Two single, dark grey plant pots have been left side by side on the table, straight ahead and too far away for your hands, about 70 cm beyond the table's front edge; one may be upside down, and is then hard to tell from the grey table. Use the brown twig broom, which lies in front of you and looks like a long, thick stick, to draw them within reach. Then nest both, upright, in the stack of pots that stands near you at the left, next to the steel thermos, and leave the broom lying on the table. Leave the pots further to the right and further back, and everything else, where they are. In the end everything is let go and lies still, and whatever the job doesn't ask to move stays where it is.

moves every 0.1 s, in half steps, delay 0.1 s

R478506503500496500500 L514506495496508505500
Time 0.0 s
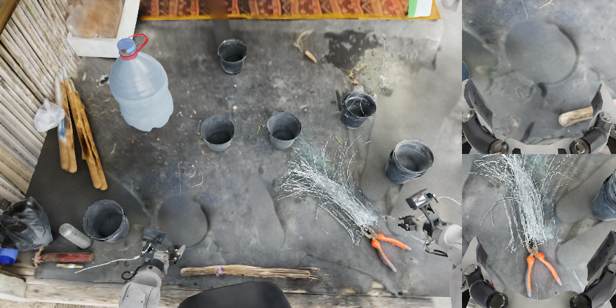C562 R637774345464559572589498545127e625723230 L441798326515557581598500481126e406746201

R457512505499490498500 L528512491492516510500
R437518507499486498500 L540510492490522514495
R431520509500484500500e502494511 L544510494490526514495
R442516508500486500500e504490512 L537506497494520509500
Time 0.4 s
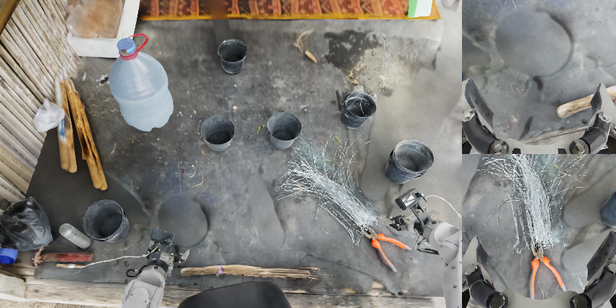C562 R626777346459559569585498553127e625725231 L448801323521565573594507467122e404746205

R446518506498486497500 L532506497494518512500
R436518510499486498500 L539512493490522514500
R441516509498488501500 L537508497494520512500
R440516508500486500500 L534508496494520512494
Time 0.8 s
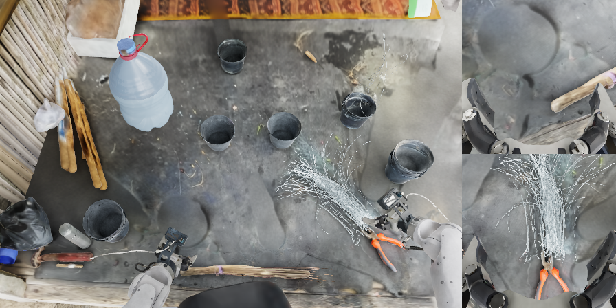C562 R614781348453561564579498561127e624726233 L455804320525572565587513452121e402748211

R434516509500484500500e495508518 L539512493490522514494
R440516508500486500500e497502517 L534508496491520511500
R442516504499486498500 L534508496492520510500
R433518502499484498500 L537512494492522513500
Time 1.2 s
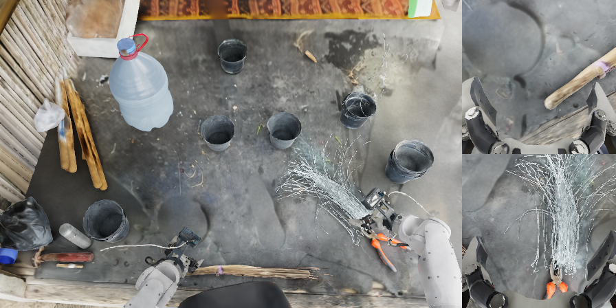C562 R602785349447562558572497569127e623729236 L462807318527579555578516439116e402750218

R440518500500484500500 L534510496494518512500
R441518495500484500500 L535508498494518512493
R436520491500482500500e497502514 L539512493490522514493
R442518489498484501500e502496513 L537508497492520510500
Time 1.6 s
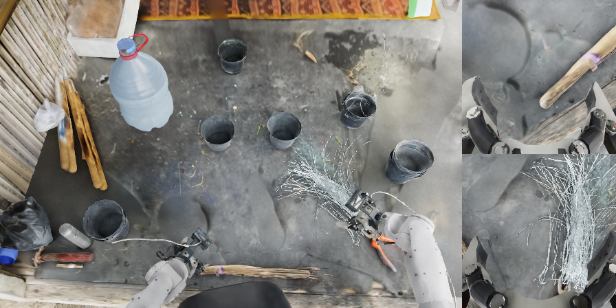C562 R590788348441562552565498576127e621732238 L468810316527584546568518429110e403753224

R448520480496482498494 L537508497492520510500
R443522474498480497494 L539512493490522514500
R445520477500482500495 L538508496492518510500
R448520467500482500494 L538508498492520510494
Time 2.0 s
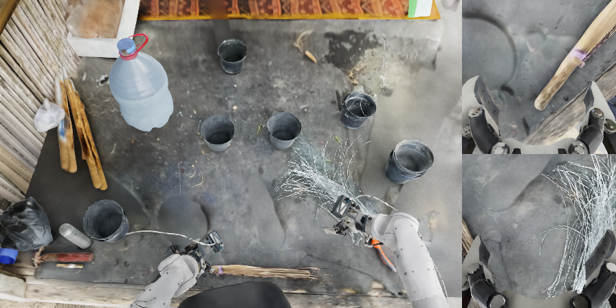C562 R580793344436563543554498584121e621732240 L475812314526589537555518419110e407755232

R447524459499480498495e507486500 L540512494490522514494
R454522461497482499500e509482503 L537508497492518510500
R463522457496482498494 L538508496492520510500
R459522448499480498495 L537512494492522513500
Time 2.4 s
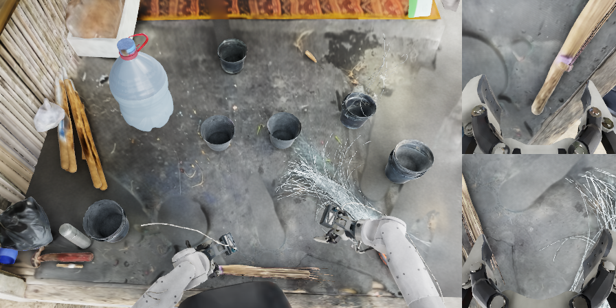C562 R571797336431564534543498590115e621731240 L482815311522594527541516410104e413757239

R464520452499482498500 L537508497492518510500
R468522447497482499494 L535508495491520511493
R468520442497480499494e511478498 L539510493490522514493e529498556
R471520447497484499500e513474501 L535508495494518512500e522496553
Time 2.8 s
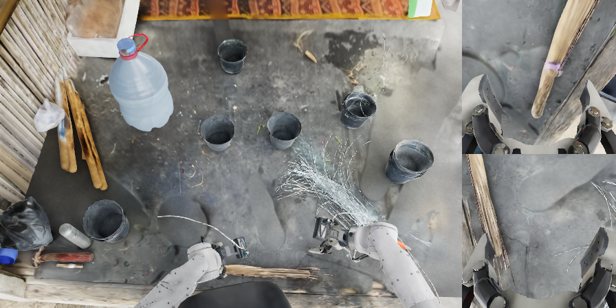C562 R564801325428565524530499595108e622730238 L489818309517597516526511404098e419758247

R474520448499484498494 L533510499494520512500
R469520441499480498494 L535512495492524513500
R471518447497482499500 L534508496494520512500
R475516457497486499494 L529508497492516510494e527488550
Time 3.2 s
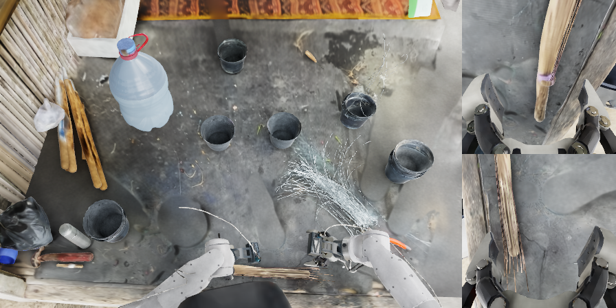C562 R558805314426566513517499599101e623727238 L497821306510599507510506401097e426757257

R479514463499488498495 L528508498494514509494e516480559
R481510465500490500500e506486505 L519506504498514511500
R485508471498492501500e507482507 L517504503498512508500
R490508478499492498500 L514502503497510507500
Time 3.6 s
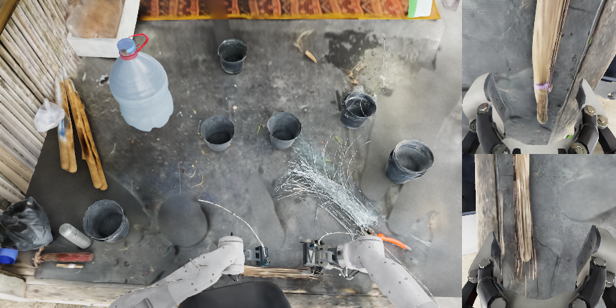C562 R555808307426566508510500599098e624726238 L501823305505600503501503400092e430754265

R491506484 L511502502496508505500e506480540
R491504487500496500500 L511500505499506506500
R493504486 L511500505501506504500
R491504487498496501500 L510502500499506503500e505480533
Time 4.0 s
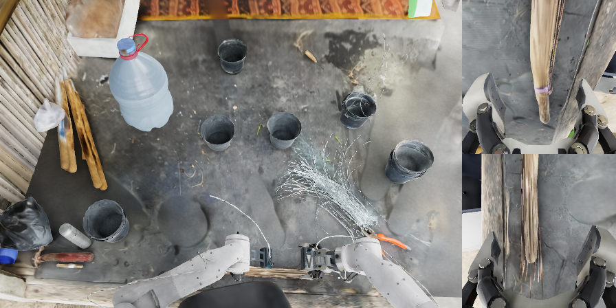C562 R553808305426567507508499600098e624726238 L503823305502600501497501400092e431752270

R493504486498494501500 L508502502498506504500e502474542
R494504487e503490508 L501500509501506504500
R497502495e503488508 L503498508
L505498504e501492512
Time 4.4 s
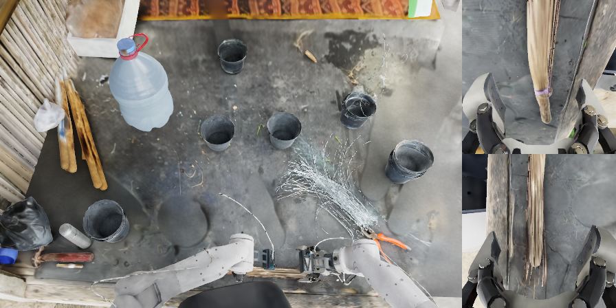C562 R552809303425567504506500600098e624725239 L504824305500600499495499400092e432749274

L502498503
L497498507
L497498507
L501498504
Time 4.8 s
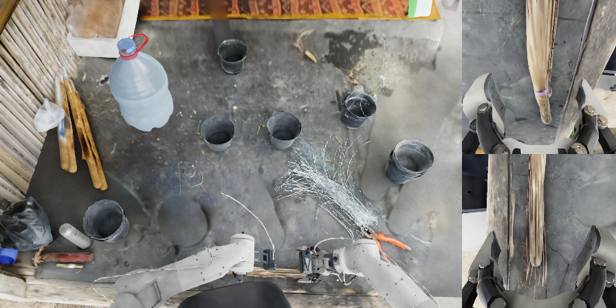C562 R552809303425567504506500600098e624725239 L504824305500600499494499400092e432749275

L501498504
hold
hold
hold
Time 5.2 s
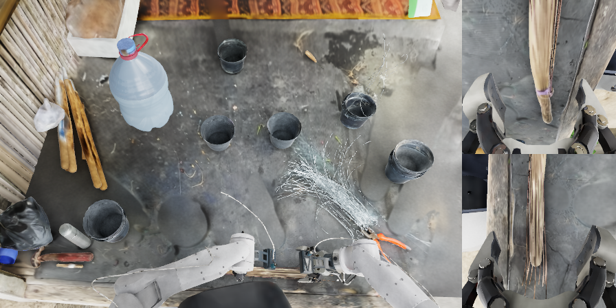C562 R552809303425567504506500600098e624725239 L504824305501600500494500400091e433748276

hold
L500520500500500500493
L502540499500500500493
L499530496499502503495
L500528490498502501493e506488515
L504532492500500500494e505488518
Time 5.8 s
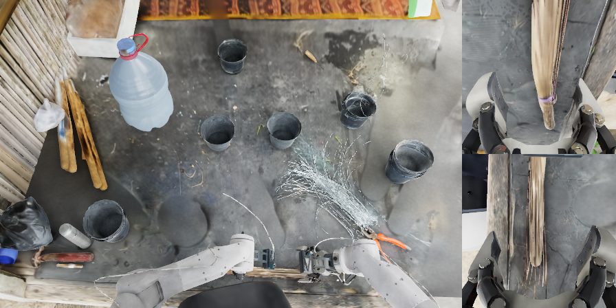C562 R552809303425567504506500600098e624725239 L505830304502600499494499400083e434748276

L493530505
L497518502
L502514499500500500495
L503514498500500500495
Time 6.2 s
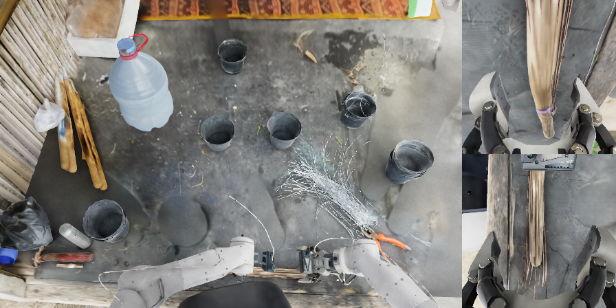C562 R552809303425567504506500600098e624725239 L504834306500600501494501400077e435747278

L502516496e505492511
L504516495e506490513
L499512503
L501512502
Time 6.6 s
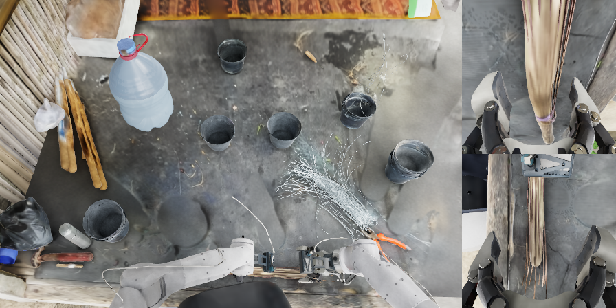C562 R552809303425567504506500600098e624725239 L504837305500600500494500400076e436746279

L502508499
L502504499500502500460
L503500498500502500460
L503500498500500500460
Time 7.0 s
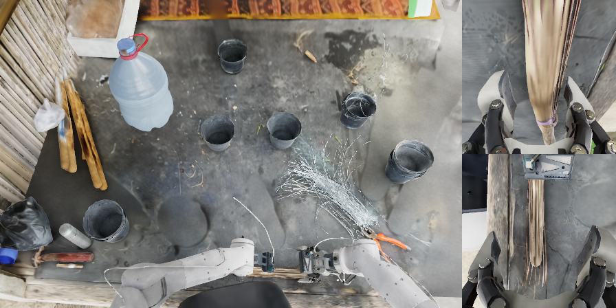C562 R552809303425567504506500600098e624725239 L504838305500600500493500400044e436746279

L501500502500500500460
L499498503500500500463
L501496502502500499463
L501498502502500499463
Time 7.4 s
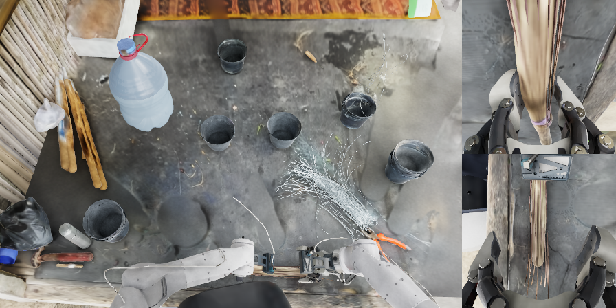C562 R552809303425567504506500600098e624725239 L504838305500600500494500400038e435746279

hold
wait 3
L503474505500500493490
L505450511499500484490
L504444517499500484490
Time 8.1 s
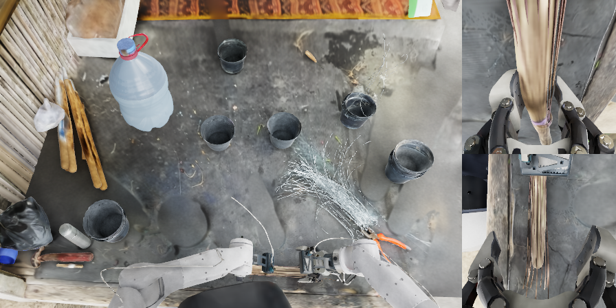C562 R552809303425567504506500600098e624725239 L505834305505600499493499400038e432745279

L505446521501500484490
L504468512500500490490
L503486508
L502496503
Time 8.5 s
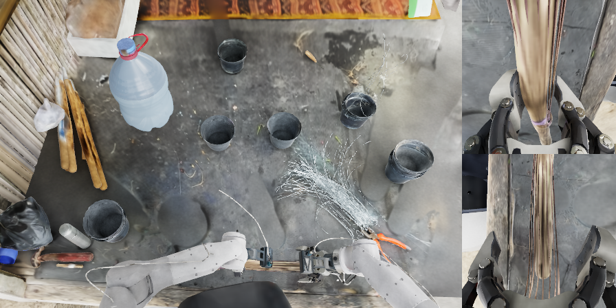C562 R552809303425567504506500600098e624725239 L505828307512599499493499400038e427744280

L502496503
L502496503
L502496503
L502496503
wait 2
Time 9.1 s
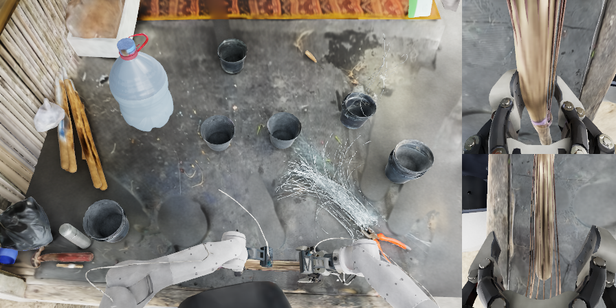C562 R552809303425567504506500600098e624725239 L505827307512599499494500400038e427744281

hold
hold
R500500500500500500485 L504478499
R500500500500500500485 L511456498501502502490
R500500500500500500491 L509466503
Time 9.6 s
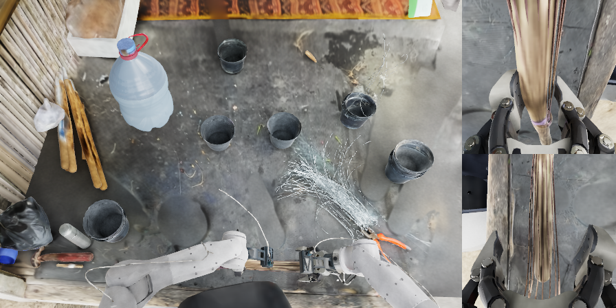C562 R552809303425567504506500600084e624725239 L506822307512599499493500400038e427743282

R500500500500500500487 L508470502
R500500500500500500488 L506468498500502500490e497476524
R500500500500500500492 L510466500e497470531
L502480506
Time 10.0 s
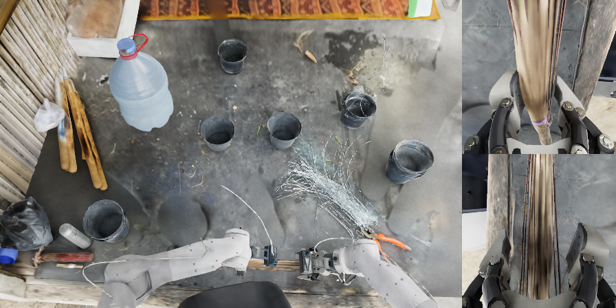C562 R552809303425567504506500600072e624724239 L508816307513599499492500400038e427740284

R500500500500500500488e503488508 L500486500
R500500500500500500488e504488509 L499486498
R502500499501498497492 L502486499e497472524
L501486502e498466528
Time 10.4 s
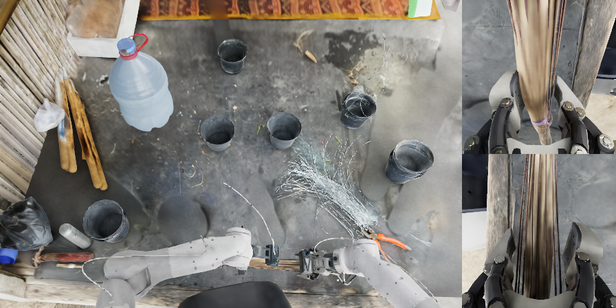C562 R552809303426567504505500600060e625723240 L509813306513599498492499400038e426737287

L497488507504504502490
L501488502
L502490499
R501500502500500500460 L502496499e500482514
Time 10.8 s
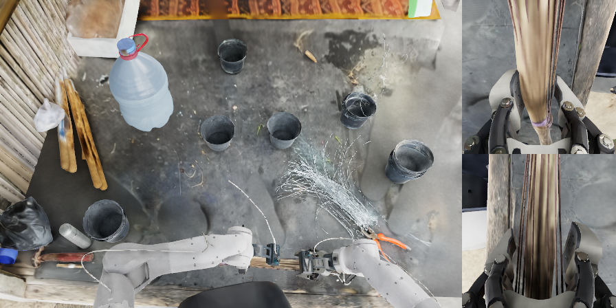C562 R552809303426567504505500600060e625723240 L509811307512599499491501400038e426733290

R501500502500500500460 Le499482513
R500500500500500500460 L498500504
R500500500500500500471
R500502500500500500472
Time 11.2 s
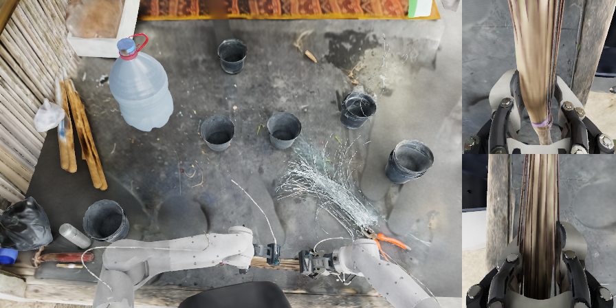C562 R552809303426567504505500600029e625723240 L509810307512599499491501400037e427732292

R500502500500500500472
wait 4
L497500499500500500524
L498500501500500500523
L498500501500500500519
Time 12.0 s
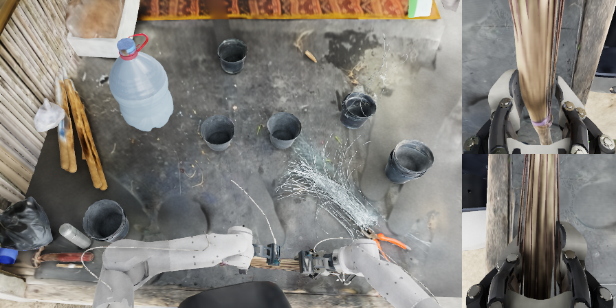C562 R553810303427568504505500600029e625723240 L509810307512599500491501400057e426732292

R494492502 L500502500500500500505
R496492501
R496494501
R497496502
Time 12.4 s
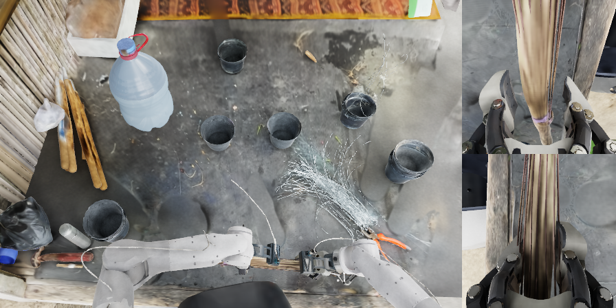C562 R553809303426567504505500600029e625723240 L509810307512599500491501400060e426731292

hold
L494470499500500500514
L490440500500500500514
L497452507501500497508
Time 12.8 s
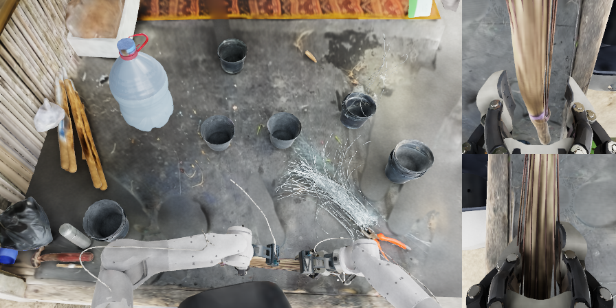C562 R552809303426567504505500600029e625723240 L508804306512599499490500400072e422729292

L477466513506488488508e454464510
L453466516510476483507e414460499
R504484524507502495490 L435476523515474483500
R510470549516502491490 L443490515514474478500
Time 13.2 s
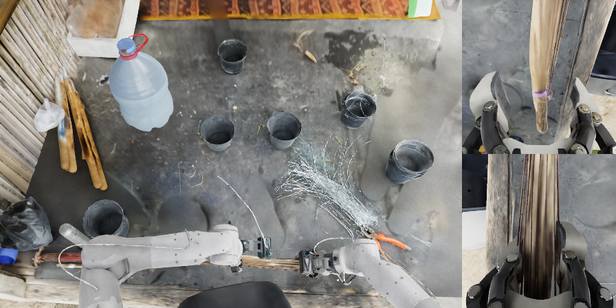C562 R552808304427568505505499600029e625723241 L501799311522597509505509400079e412724291

R514460566521502488490 L447500505509476482500
R515460565520502486490 L456504499505480487500
R513458564519502489490 L464502501505482487500
R508474540513502494490 L476504497503488491500
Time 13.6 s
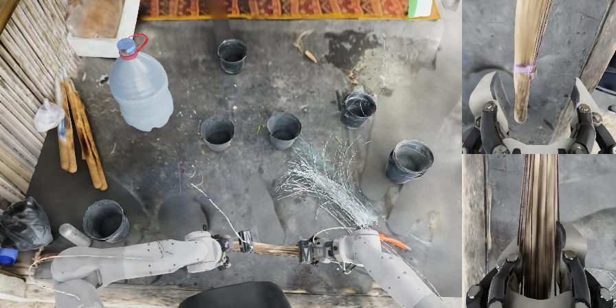C562 R555800317433572515506485599029e625721242 L491798314531593521522515403079e397723284

R508476540514502493490e502486511 L476504497503488491500
R508470550518502488490e502488513 L470500502505484487500
R513460564521502485490 L458504502505482487500
R507474539512502492490 L474504498502488492500
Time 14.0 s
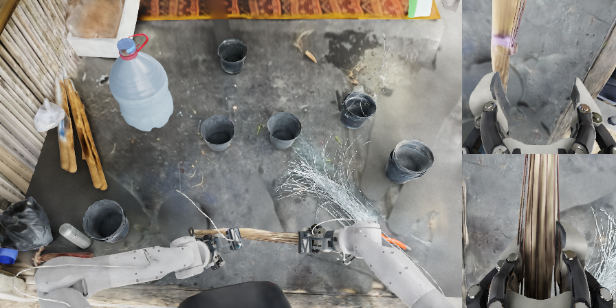C562 R556795327438575524505473596029e625720244 L486797316536589529533517407079e390722278

R504474541514502493490 L474504498503488491500
R507468553520502486490 L469500504507482485500
R507460563523504487490 L457506501505480487500
R505460564523504487490 L458504502507480485500
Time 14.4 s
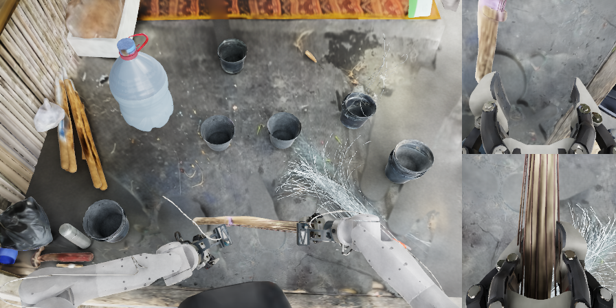C562 R557789336444576534504462592029e625720246 L480797318540583538544518412079e383720270

R505462564524502486490 L455504505507478485500
R503464557523502487490 L460506501505482487500
R503464557523504487490 L458504502505482487500
R503464564526504485490 L451504507509478484500
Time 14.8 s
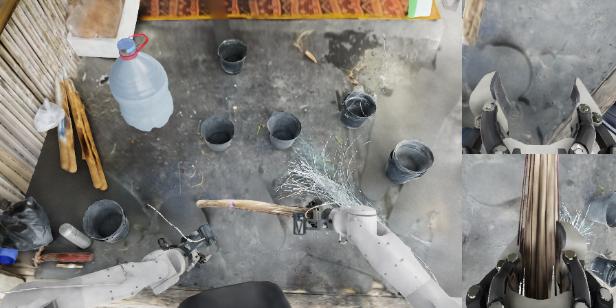C562 R558781349454574548500445584029e623722250 L470796322544574551560518422079e376717261

R502470552521502488490 L461506503505482487500
R500470553523502487490 L458508500505480487500
R504470565527504484490 L448502509509474482500
R501476548519504489490 L457510501503482491500
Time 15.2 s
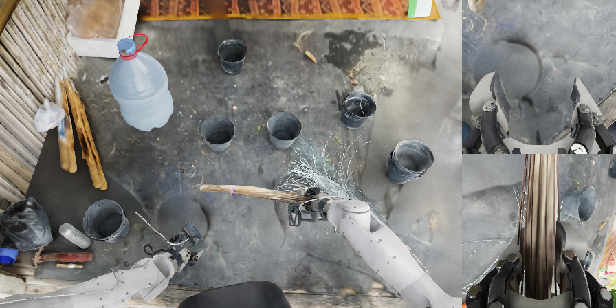C562 R557775360461569561495433574029e621724254 L462795324543565562573516433079e373715255

R500478546519504489490 L458506502505482489500e489498466
R503474564526506482490 L454494510509476482500e487496460
R501480548519504489490 L457504501505482489500
R499478544519504489490 L461494500505484489518
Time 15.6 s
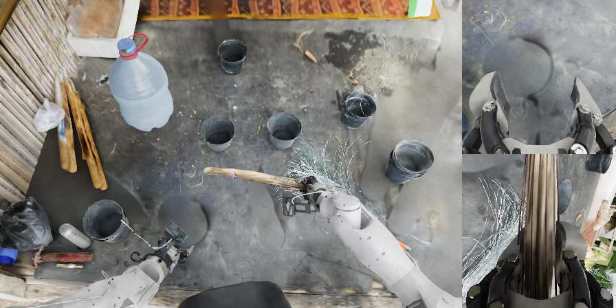C562 R556771370468563571489423564029e618727259 L454794326541557571582512444083e371713249

R504470558525504483490 L455480505508476483518
R501472548521504488490 L462486502505482489510
R500460553523504487490 L466478499506482488521
R501446572529506482490 L455460505509476482520
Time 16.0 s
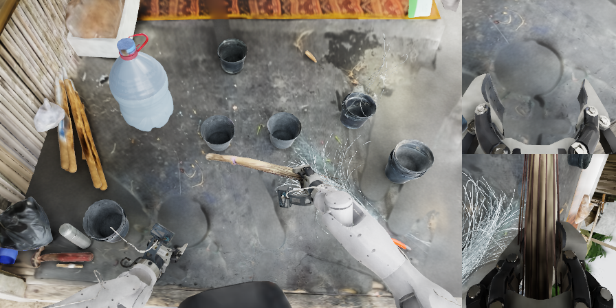C562 R555766378474556579482417553029e615728263 L447788328536549580589506456104e369711246

R502438569527506486490 L461472500505482487522
R502450549518504490490 L479486498503490493512
R506464537513504491490 L488494496501494494506
R507470532513504494490 L491496497501494497500
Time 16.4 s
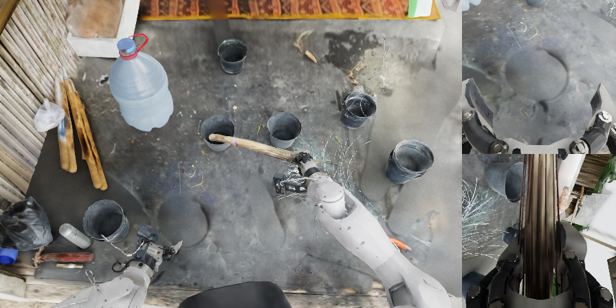C562 R554756389479546586477412541029e611728268 L442783329532543585593501464125e368708243

R508474526511504495490 L492498496501496497500
R509482516507502495490 L497500495
R507484514505502497490 L495504493
R509486516507504495490 L497506495
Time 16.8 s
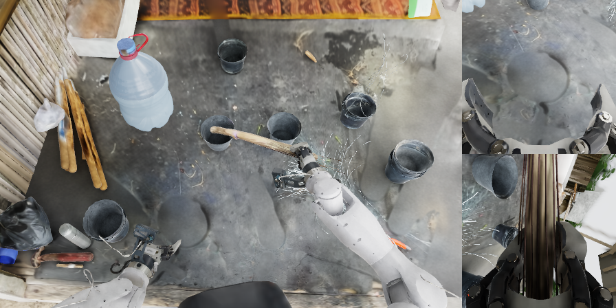C562 R554753392481543588474411538029e610728271 L441782330531541586594500466125e368707243

R508484519508504497490 L498506494
R509484516506502498490 L498506494
R509484516508502497490 L499506496
R509484516507504495490 L499504498
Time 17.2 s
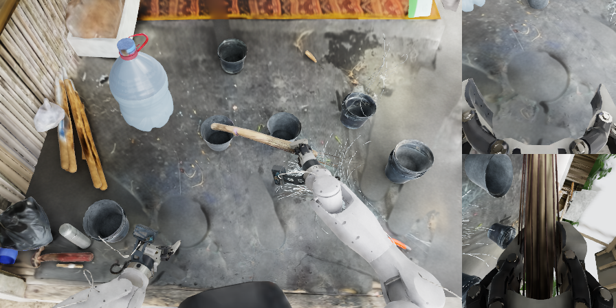C562 R554751394481540590473410535029e609728272 L441783329531542585594500466125e368707243

R506486513505504497490 L499502498
R508488509
R509494506
R509494506
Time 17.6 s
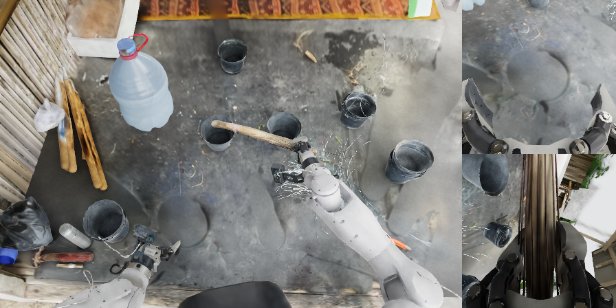C562 R554750395482540590473410534029e608728273 L441783329531542585594500466125e368707243

R511494505
R511494505
R508496504
R507498503
R504498502
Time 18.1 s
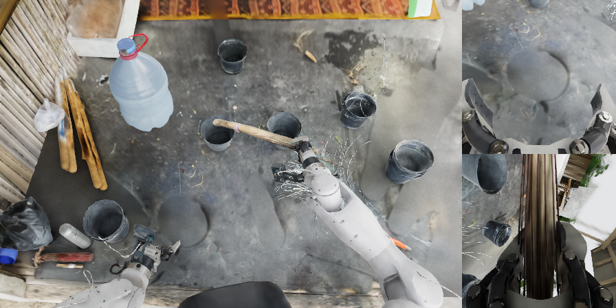C562 R555750396483539591473410534029e608728273 L441783329531542585594500466125e368707243

hold
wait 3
R507510527
R516520555
R514516541499500498490
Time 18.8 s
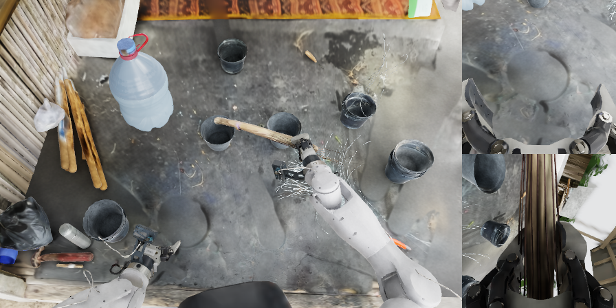C562 R556751401483538591472410533029e606728275 L441783329531542585594500466125e368707243

R514516541
R510522556500496500490
R517526566
R517518546
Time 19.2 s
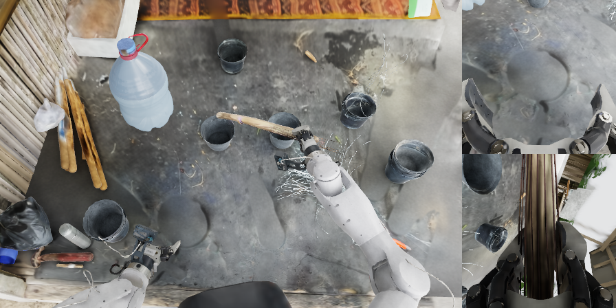C562 R559755412482538591471410532029e600727281 L441783329531542585594500466125e368707243

R516526540499502498490
R510540546
R514552549499498498490
R513562533
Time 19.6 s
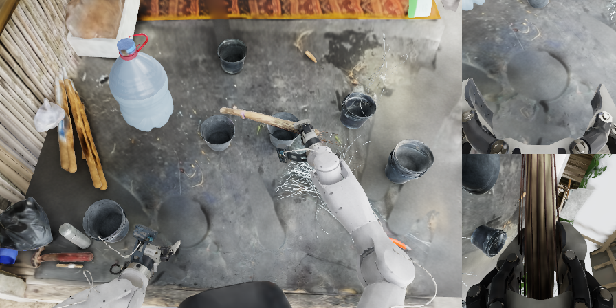C562 R562763422482538591470410531029e591727287 L441783329531542585594500466125e368707243

R510570515
R503568505
R499572498
R498574494
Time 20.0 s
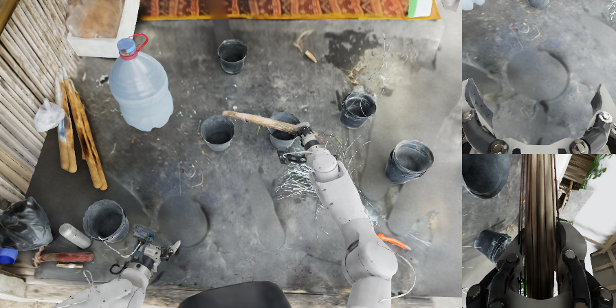C562 R563774424482537591470410531029e584729290 L441783329531542585594500466125e368707243

R499562491
R495560486
R491564484
R470556484
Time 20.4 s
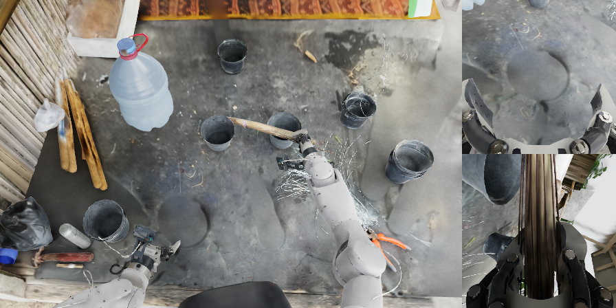C562 R562788421483538591470410532029e579733290 L441783329531542585594500466125e368707243

R455534487
R438510491500492500490
R428504491498482501490
R420500487498472501490
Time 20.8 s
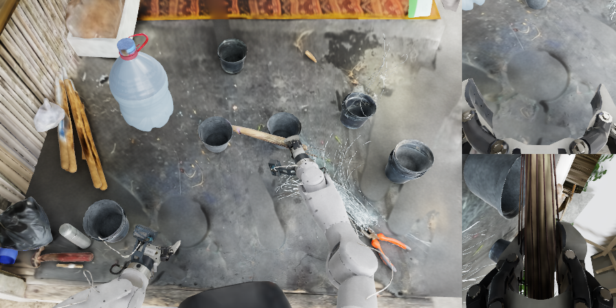C562 R552790420478539589468410531029e576734291 L441783329531542585594500466125e368707243

R421494484500468500490
R447498486500476500490
R456496472500484500490
R454496454498486501490
